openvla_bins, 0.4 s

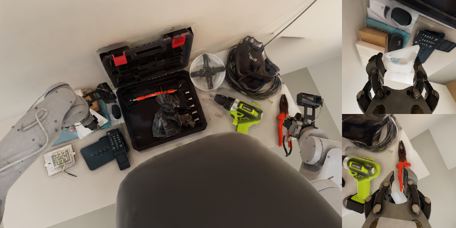R 435 16 934, 5 -38 92, 98 18 2, 24. L -283 17 917, -2 17 99, 60 79 -12, 78. Camera 1007, 0 -24 -97

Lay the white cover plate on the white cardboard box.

128 128 128 128 128 128 54 95 106 133 133 134 170 123
